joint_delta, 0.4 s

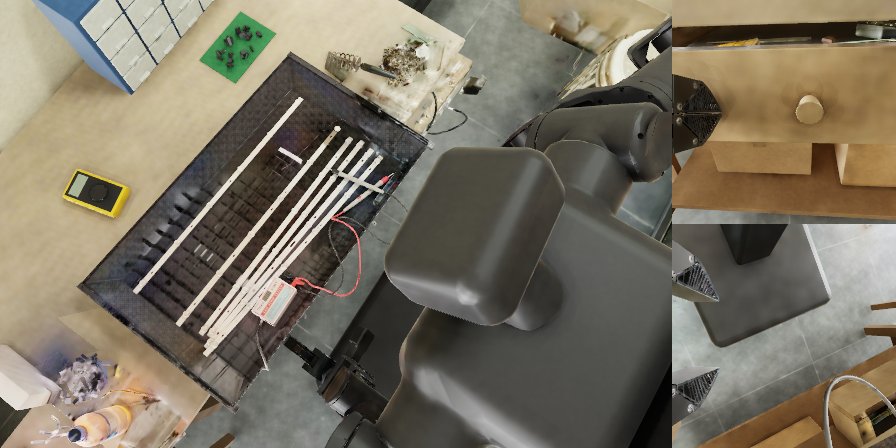R joints 48 -69 27 -129 -5 29 1, 59 -228 32, 18 32 -93, 92 -38 4, 59. L joints 2 27 -72 -68 -21 37 43, 244 192 -93, 84 0 -54, -54 0 -84, 0. Camera 125 142 1173, 14 -20 -97, -82 -57 0

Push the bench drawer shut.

R502499500499500499499501 L435466507575500459487500
